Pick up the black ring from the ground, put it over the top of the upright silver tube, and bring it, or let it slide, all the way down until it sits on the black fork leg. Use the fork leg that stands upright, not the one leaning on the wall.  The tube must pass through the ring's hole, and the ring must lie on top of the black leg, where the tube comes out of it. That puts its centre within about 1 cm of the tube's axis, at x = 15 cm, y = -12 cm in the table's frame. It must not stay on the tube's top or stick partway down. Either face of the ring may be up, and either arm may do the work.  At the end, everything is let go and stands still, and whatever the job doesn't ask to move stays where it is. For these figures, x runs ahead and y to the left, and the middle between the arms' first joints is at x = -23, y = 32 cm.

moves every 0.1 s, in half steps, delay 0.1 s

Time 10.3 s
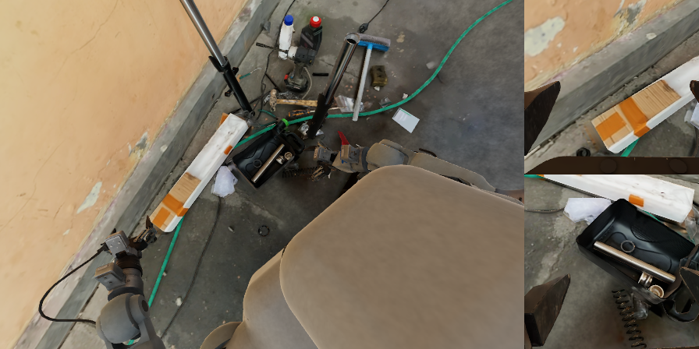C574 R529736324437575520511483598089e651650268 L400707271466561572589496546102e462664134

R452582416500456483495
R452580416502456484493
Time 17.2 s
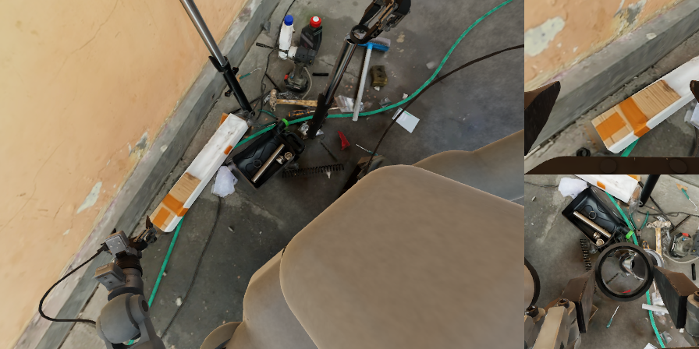C574 R555632381469595508503493600050e627559299 L400707271466561572589496546102e462664134

R499526522
R498526506e479482502
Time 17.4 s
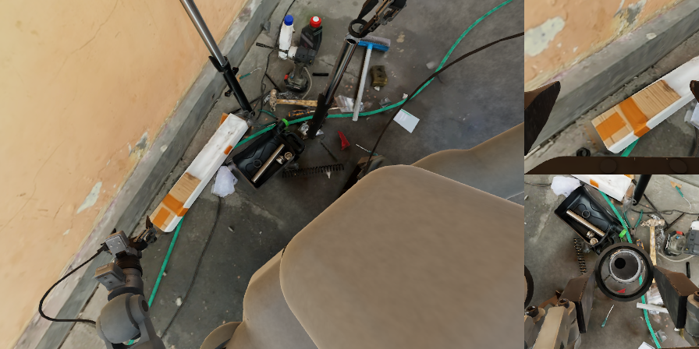C574 R555634385469595508503493600050e624558301 L400707271466561572589496546102e462664134

R500518497e479480495
R506510495
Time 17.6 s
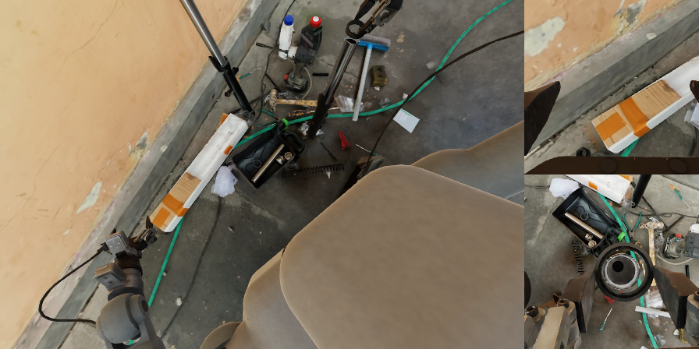C574 R554636385469595508503493600050e623557301 L400707271466561572589496546102e462664134

R502504497
hold
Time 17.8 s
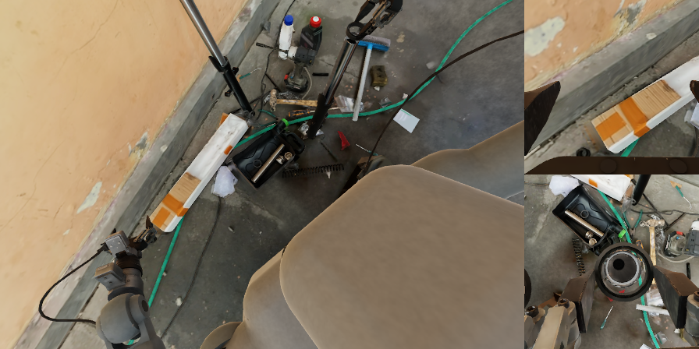C574 R554636384469595507503493600050e622556301 L400707271466561572589496546102e462664134

hold
R498506499
R497510498
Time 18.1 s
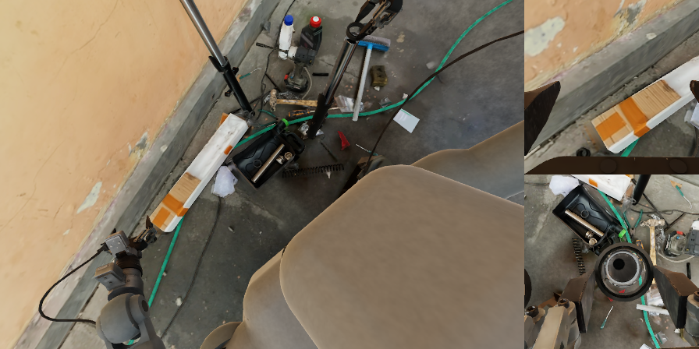C574 R554637384469595508503493600050e622556301 L400707271466561572589496546102e462664134

R497510498e481484499
R498512499e477482498
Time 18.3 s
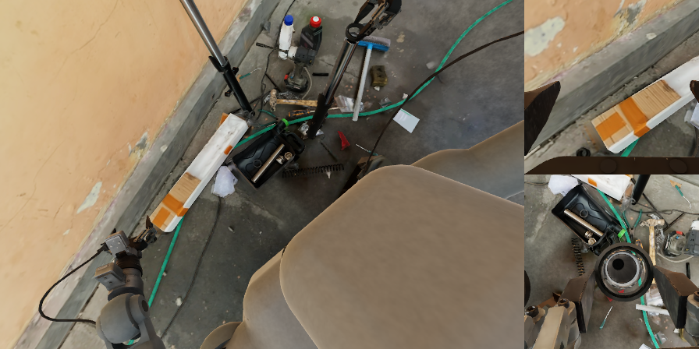C574 R554638384468595507503493600050e621555301 L400707271466561572589496546102e462664134

R504514501
R502512497
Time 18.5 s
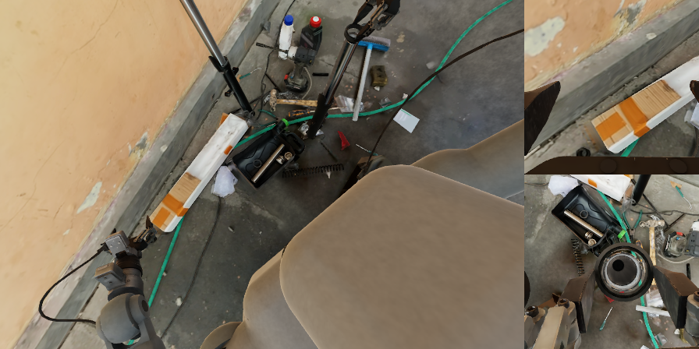C574 R554639385469595508503493600050e620554301 L400707271466561572589496546102e462664134

R500510497
R500510497
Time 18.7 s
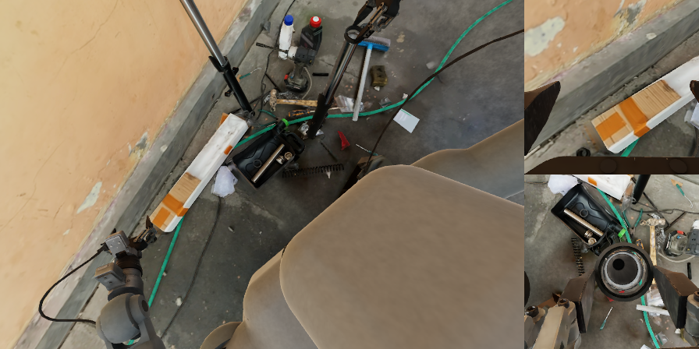C574 R554640384469595508503493600050e620554301 L400707271466561572589496546102e462664134

R501508498e487490501
R501508498e484488498
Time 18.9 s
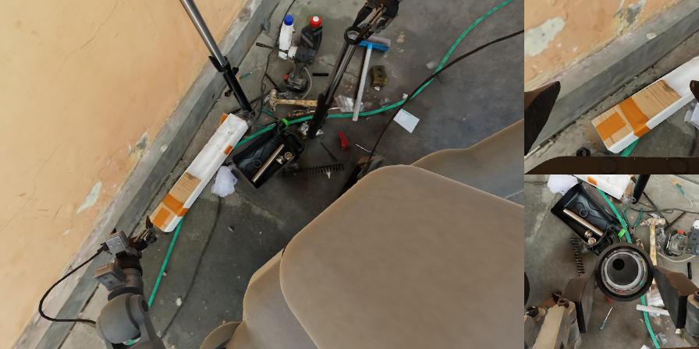C574 R554640384469595507503493600050e619553301 L400707271466561572589496546102e462664134

R503508500
R501508498
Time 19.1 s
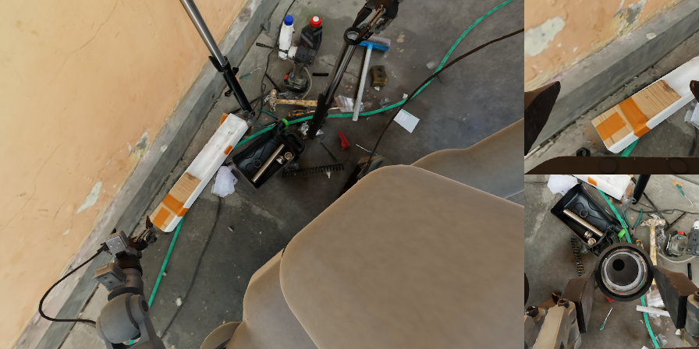C574 R554641384469595508503493600050e618552300 L400707271466561572589496546102e462664134

R500510497
R498514499
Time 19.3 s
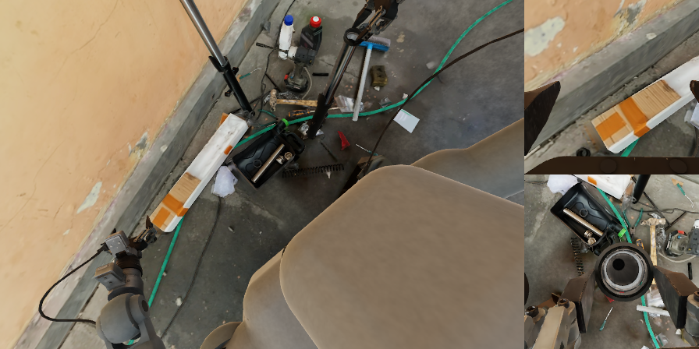C574 R554642384469595508503493600050e618552301 L400707271466561572589496546102e462664134

R500516497
R500516497
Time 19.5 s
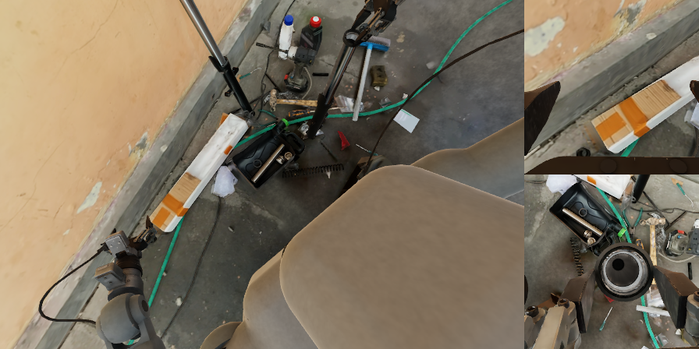C574 R554643384469595508503493600050e618553301 L400707271466561572589496546102e462664134

R500512497
R501508498
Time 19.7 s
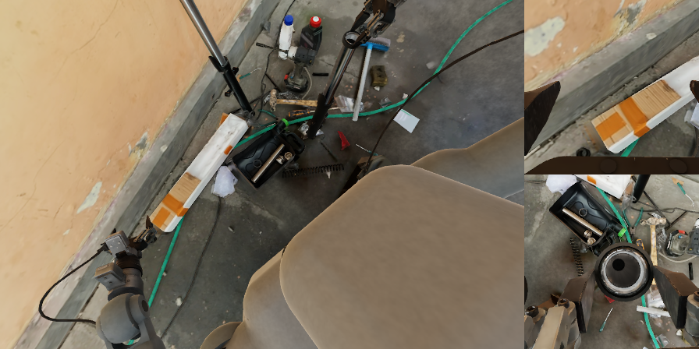C574 R554644384469595508503493600050e618553301 L400707271466561572589496546102e462664134

R501504498
hold
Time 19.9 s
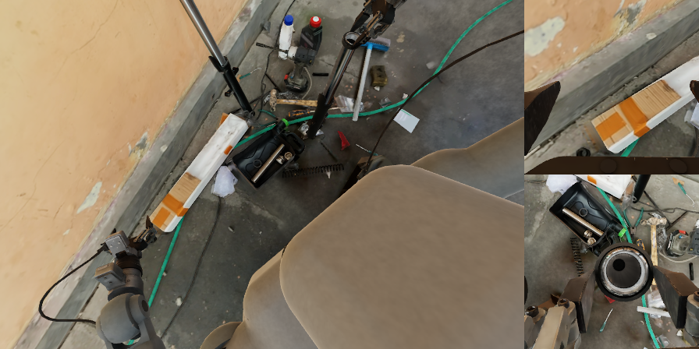C574 R554644384469595508503493600050e618553301 L400707271466561572589496546102e462664134

hold
R500502500500500500517
R500502500500500500517
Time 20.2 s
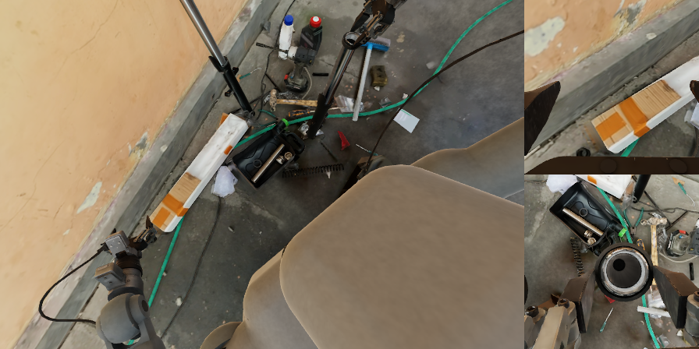C574 R554644384469595508503493600052e618553301 L400707271466561572589496546102e462664134

R500502500500500500513
hold
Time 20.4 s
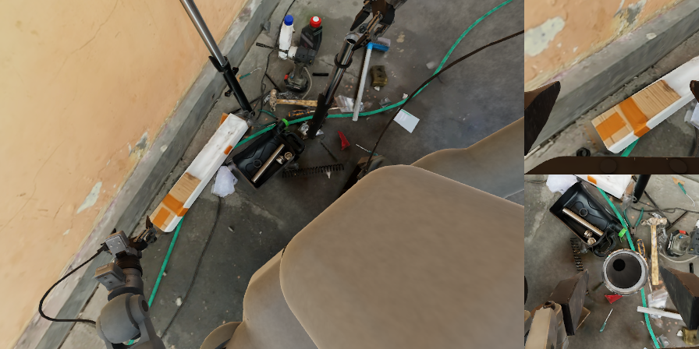C574 R554644384469595508503493600064e618553301 L400707271466561572589496546102e462664134

hold
hold
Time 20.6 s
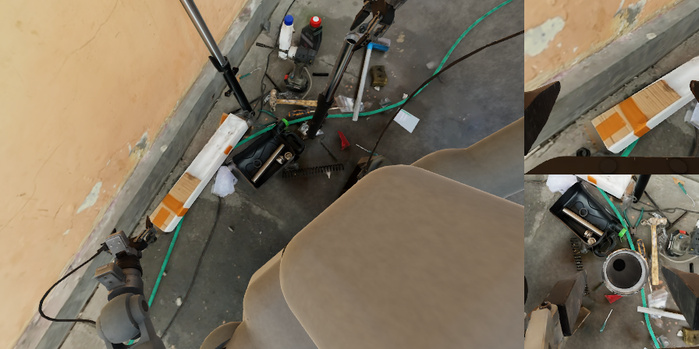C574 R554644384469595508503493600065e618553301 L400707271466561572589496546102e462664134

hold
R507478500500500500510
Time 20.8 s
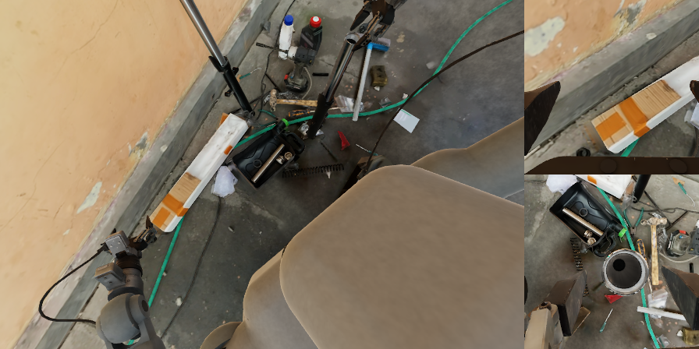C574 R554644384469595508503493600065e618553301 L400707271466561572589496546102e462664134

R513456499500500500510
R534432505501500498507
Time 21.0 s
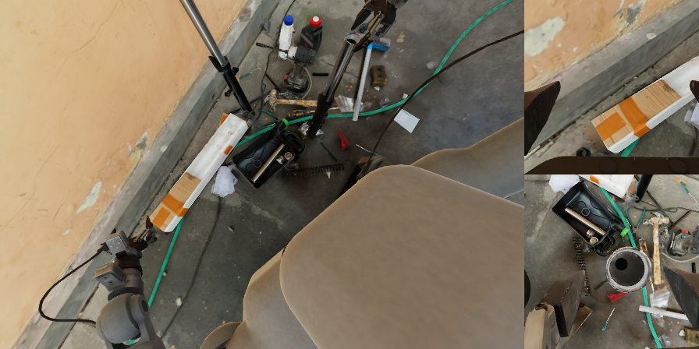C574 R556639383469595506503494600074e618552299 L400707271466561572589496546102e462664134

R551424505
R554438507
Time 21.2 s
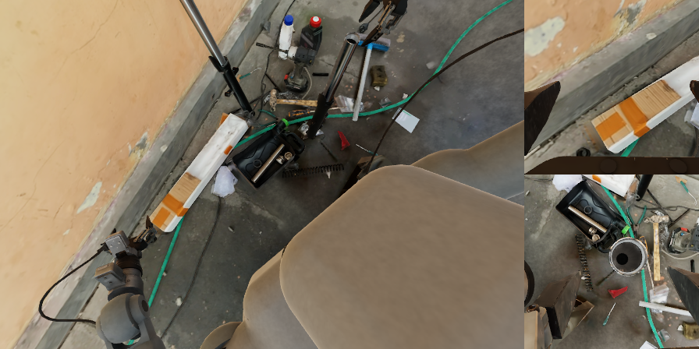C574 R560634383470595506502495600074e618551297 L400707271466561572589496546102e462664134

R551456505
R530478502
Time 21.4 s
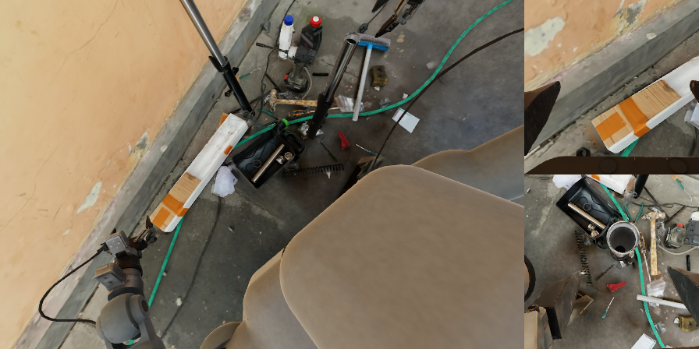C574 R565630383470595506502494600074e619551295 L400707271466561572589496546102e462664134

R509488504
R500494500
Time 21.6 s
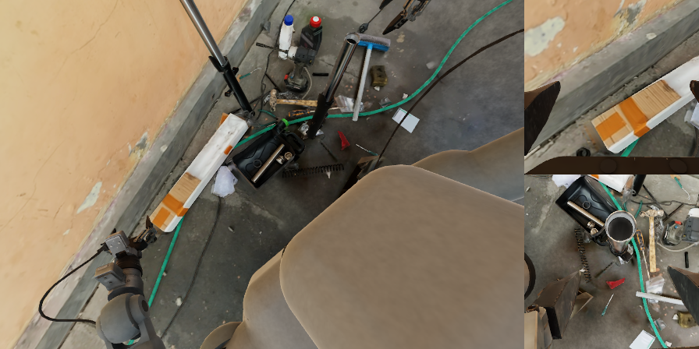C574 R567629384470595507503494600074e619551295 L400707271466561572589496546102e462664134

R500496500
R500496500
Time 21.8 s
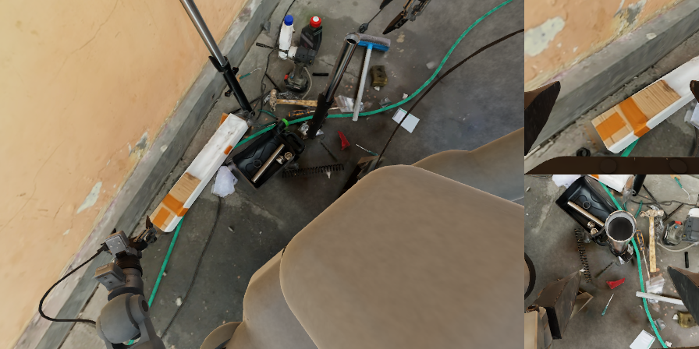C574 R567629384470595507503494600074e619551295 L400707271466561572589496546102e462664134

R500496500
R500496500
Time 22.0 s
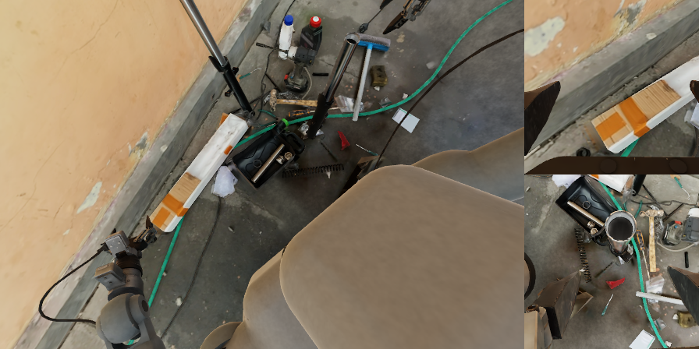C574 R567629384470595507503494600074e619551295 L400707271466561572589496546102e462664134

hold
hold
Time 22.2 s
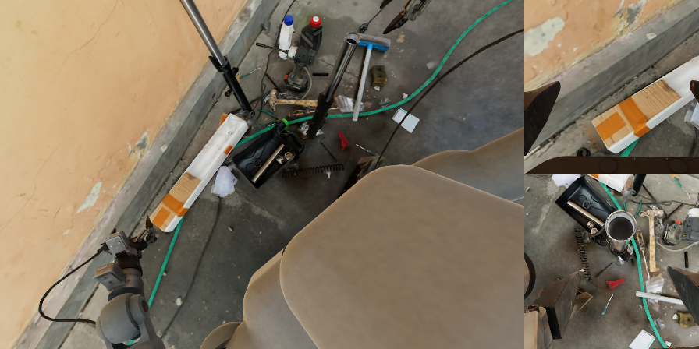C574 R567629384470595507503494600074e619551294 L400707271466561572589496546102e462664134

hold
hold
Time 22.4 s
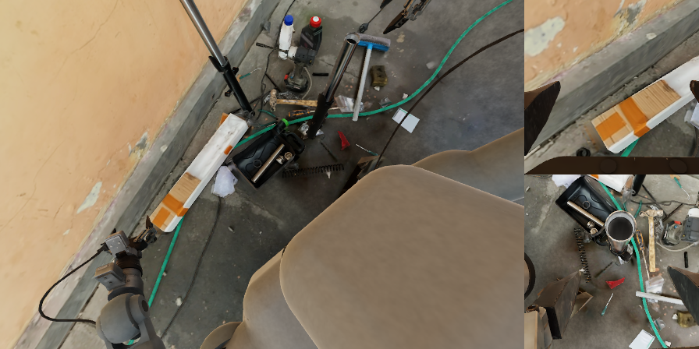C574 R567628384470595507503494600074e619551294 L400707271466561572589496546102e462664134

hold
hold
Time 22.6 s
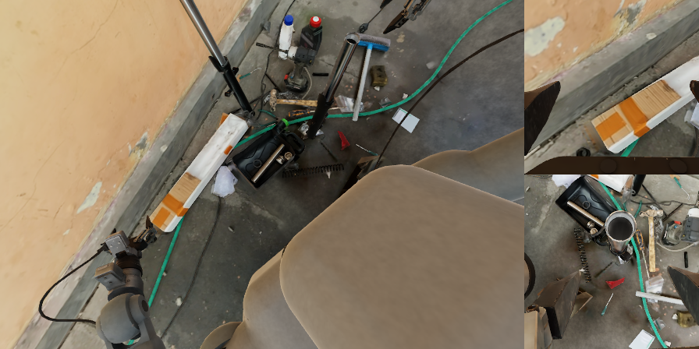C574 R567628384470595507503494600074e619551294 L400707271466561572589496546102e462664134

hold
hold
